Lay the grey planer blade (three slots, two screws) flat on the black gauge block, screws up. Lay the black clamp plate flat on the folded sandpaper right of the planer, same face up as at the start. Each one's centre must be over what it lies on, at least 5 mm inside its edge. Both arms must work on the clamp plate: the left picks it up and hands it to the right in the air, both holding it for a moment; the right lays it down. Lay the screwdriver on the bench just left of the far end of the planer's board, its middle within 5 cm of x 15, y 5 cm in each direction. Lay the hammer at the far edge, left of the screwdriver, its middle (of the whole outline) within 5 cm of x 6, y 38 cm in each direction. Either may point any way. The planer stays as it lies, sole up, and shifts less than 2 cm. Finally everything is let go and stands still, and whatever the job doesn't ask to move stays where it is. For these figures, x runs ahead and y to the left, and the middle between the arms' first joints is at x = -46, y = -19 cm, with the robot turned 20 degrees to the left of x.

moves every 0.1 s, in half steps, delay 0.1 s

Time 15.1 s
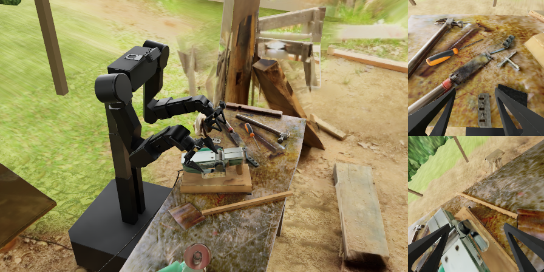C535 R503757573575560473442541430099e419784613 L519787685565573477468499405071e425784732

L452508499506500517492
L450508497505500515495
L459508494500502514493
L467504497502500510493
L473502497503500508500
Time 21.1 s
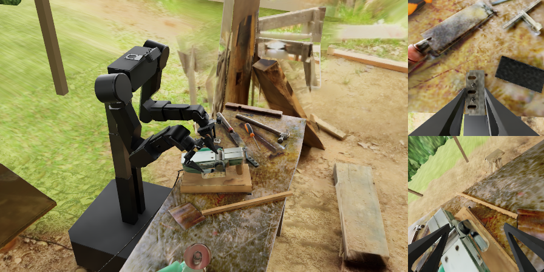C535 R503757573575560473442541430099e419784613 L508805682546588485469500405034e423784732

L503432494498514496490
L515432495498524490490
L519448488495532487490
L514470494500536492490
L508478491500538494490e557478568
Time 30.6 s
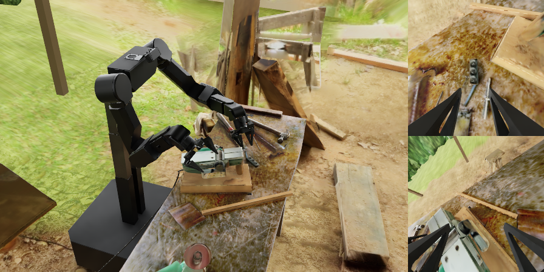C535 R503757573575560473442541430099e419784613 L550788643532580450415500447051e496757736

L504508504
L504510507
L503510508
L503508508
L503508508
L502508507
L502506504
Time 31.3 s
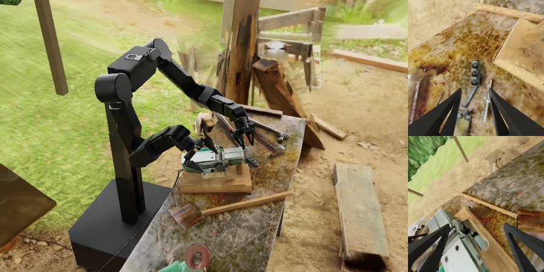C535 R503757573575560473442541430099e419784613 L550789643532580450416500446051e496758735

L500504503
hold
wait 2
L503510500
L506520497500502500500
L508538494501504501500
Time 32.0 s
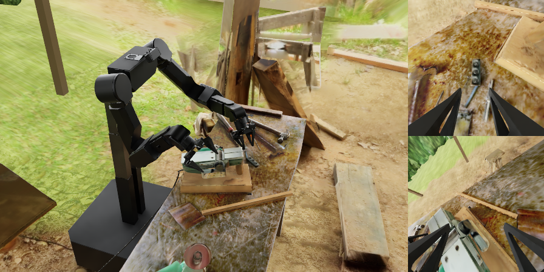C535 R503757573575560473442541430099e419784613 L551791644532580450416500446051e496758735

L507546490
L505542489501504501500
L501534487
L501528490
L500522489
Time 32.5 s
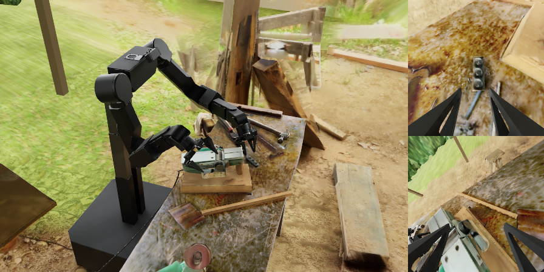C535 R503757573575560473442541430099e419784613 L554800643531581450415499447051e496759733

L498518487
L498516487
L498510490
L500510489
L500510486
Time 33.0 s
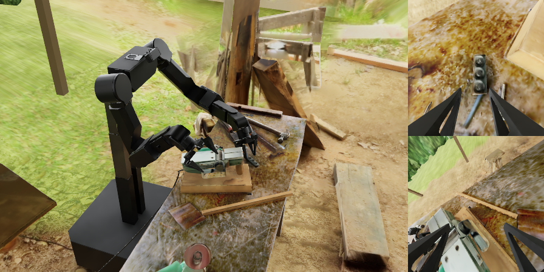C535 R503757573575560473442541430099e419784613 L554803643531581450415499447051e496759732

L498510487
L498500490
L498498490
L498498490
L498498490
L498498490
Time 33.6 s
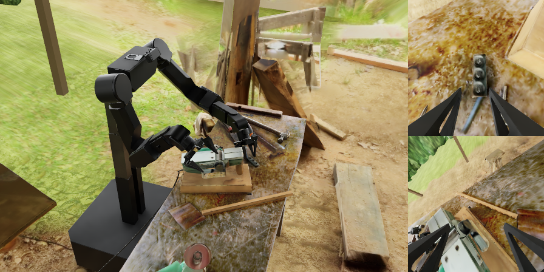C535 R503757573575560473442541430099e419784613 L554805642531581450415499447051e496759731

L498498493
L498498496
hold
hold
L501498499500500500460
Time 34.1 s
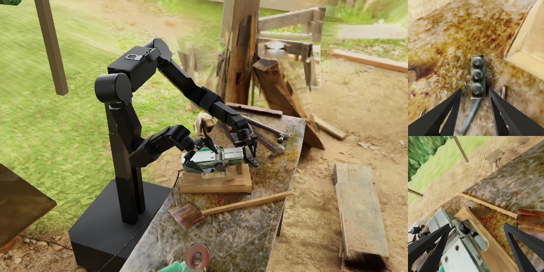C535 R503757573575560473442541430099e419784613 L554805641530581450415499447051e496759730

L501498499500500500460
L500500500500500500463
L500498500500500500473
L501500501500500500474
L500498500500500500474
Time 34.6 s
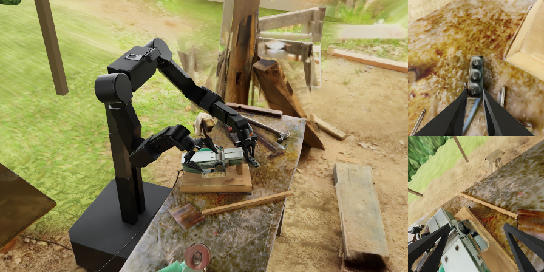C535 R503757573575560473442541429099e418784611 L554805641530581450415499448028e496759730

R500494506499494499500 L500486500
R502490510496490499500 L500470500
R501480517490482496494e476498441 L499442499497504497490
R501468523486474495494e469496419 L494418497496508496490
R493480513483480501500 L500422497496508493490
R495480523489478498495 L500422508495514487490
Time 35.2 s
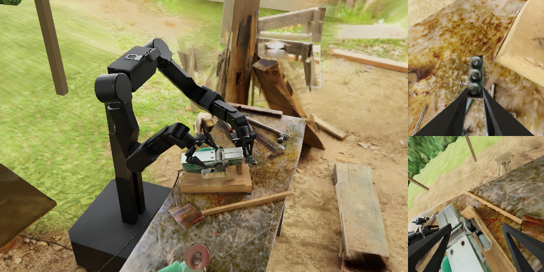C535 R504752577581556482456537418092e415783601 L551795639527582449412499453028e498757732

R500474541487468496495 L486424515497522489490
R495480520487482496500e479490444 L490442513497514492490
R495478517487480496496e480486434 L488438510497518489490
R500472533481466496495 L469436509497530489490
R500462533481466493492 L469424515498534484490
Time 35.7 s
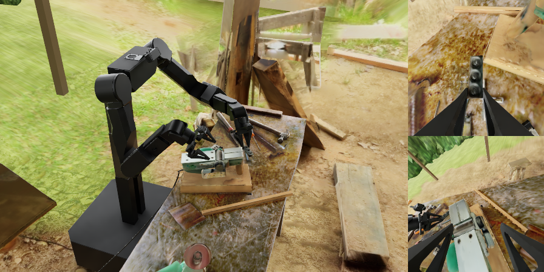C535 R505747586585553498479529407082e412780589 L545783640520580443404504473028e500752737

R501460534483466492495 L471422516498534484490
R504454534481466491494e502464414 L464426512498536487490
R505456535481466491500e503456407 L461430512500536486490
R502470535474466492500 L465430514500534486490
R505478541480466492500 L464430512500534486490
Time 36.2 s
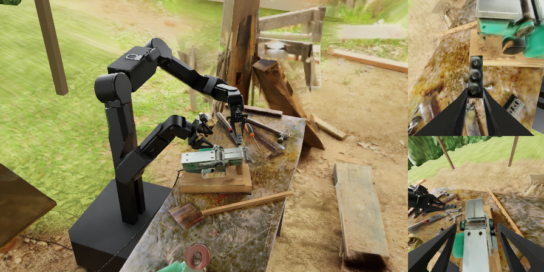C535 R505741594586550514507516402075e411774575 L536769642508578438401511501028e504744742

R506488547484464493500e504462440 L464430512500534486490
R507490537481466493500e504454432 L461432515498536487490
R507498534477466495494 L464434515500536486490
R511498538483466495494 L465436517500534486490
R510498539484466496495 L465438514500532486490
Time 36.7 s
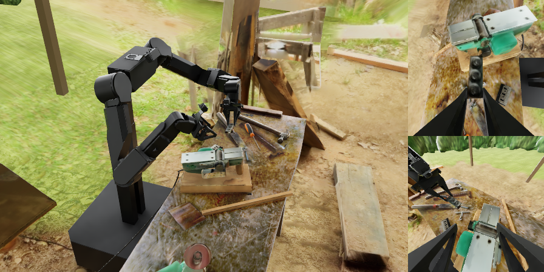C535 R506738608580547537541501409069e413766563 L526754643494577437408520533028e509735744

R510498534481468496500e527456454 L465442514501530487490
R511498535483468495500e533454457 L475458512500522492490
R510500534481466496500 L485470510498514493490
R511500535483468498500 L490488513501506496490
R514498535483468495500 L496494510
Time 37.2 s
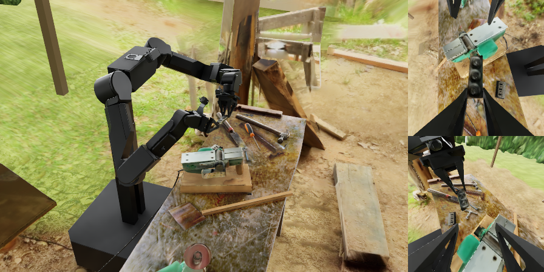C535 R506738619568550553567485427068e421758557 L521745644488578438416525548028e512728744

R511498538483466495495 L496494510e502480516
R512500536484468496495 L496494510e502480516
R521504539487476496500 L499494513
R527512539491482497500 L497496509
R519510532497488500500 L497498506
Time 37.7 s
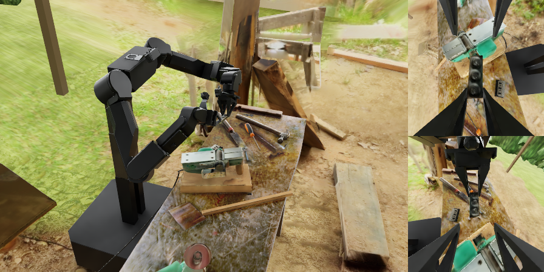C535 R509739629556555562582474449063e430752555 L520745645488578439416525548028e513726745

R520510522 L499500504
R522510518
R521512525
R516508524
R513508515
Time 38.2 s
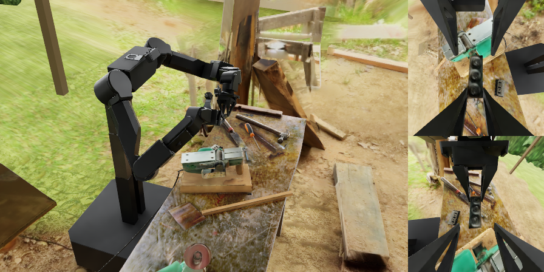C535 R512742633554555563583474451063e435754559 L520745645488578439416526548028e513726746

R510506512
R510508512
R512508514
R512510517
R510508512
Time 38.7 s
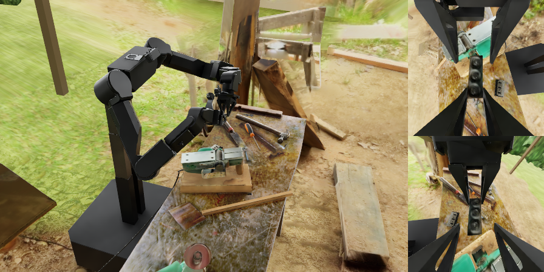C535 R514744635555555563583474451063e437754561 L520745645488578439416526548028e513726746

R505504510
R503502506
R503502506
R503502506
R503502506
R502500504
hold
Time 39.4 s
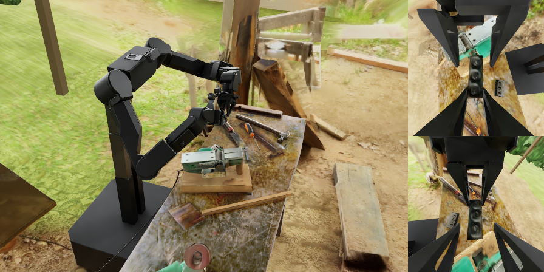C535 R515744636554555563583475451063e437755561 L520745645489578439416526548028e513726746

hold
hold
R501500501499500499460
R503498500499500499460
R500498500500498500460
R501498499500500500472
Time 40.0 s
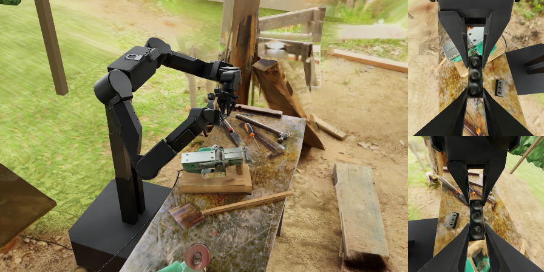C535 R515744636554556563583474451025e438755562 L521744645489578439416526548027e513726746

R501498499500500500475
R501498499500500500475
R501498499500500500475
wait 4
L500500500500500500528
L500500500500500500528
L500500500499500501525
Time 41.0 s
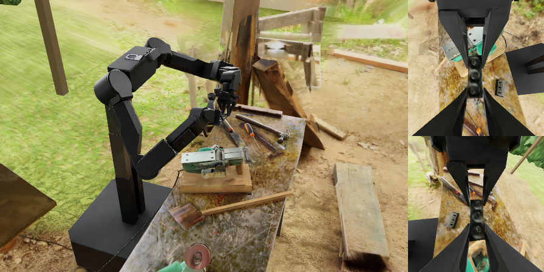C535 R515744636554556563583474451025e438755562 L521744645489578439416526548048e513726746

L500500500499498501507
hold
hold
hold
R490500488 L509502514
R482500472 L515502528
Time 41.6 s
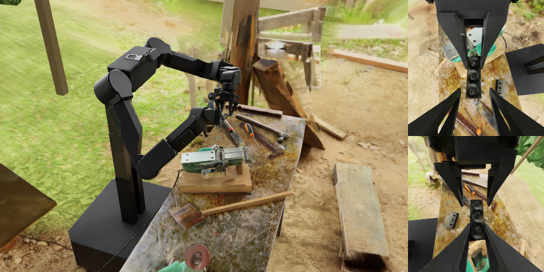C535 R515744636554556564584474452025e436754560 L520744646488578438417526549053e512725747

R472506449501506501490 L531512549503494503500
R465504429501512501490 L541518558503488503500
R460508435502512504490 L544524558503486506500
R460510438502512504490 L544534555503482508500
R461506436503514503490 L545542554503478508500
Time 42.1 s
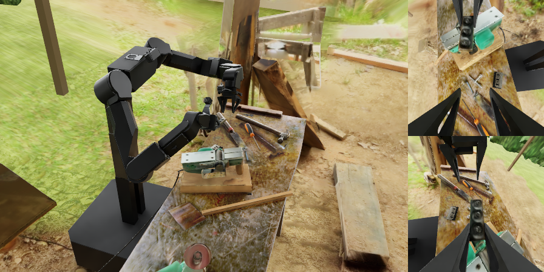C535 R509743621558555560580476444025e425752553 L527748658491579439413524544053e508725756

R460508429504518504490 L544548558505476510500
R469508454503512503490 L532534541504482507500
R469506457500510503490 L532532541504482507500
R464504447503512503490 L537538546504480507500
R458508428502518504490 L543552562506474508500
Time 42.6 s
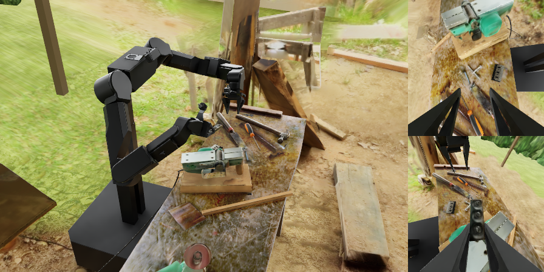C535 R503743609563554555574479436025e413751548 L532756667494580440408519534053e504726762

R467512450500514506490 L534536546503480508500
R469506460503510503490 L531534543504482507500
R465502450506512503490 L537540546503480506500
R458510428502518507490 L542554564505474510500
R470510450499512504490e447490495 L531540549505480510500
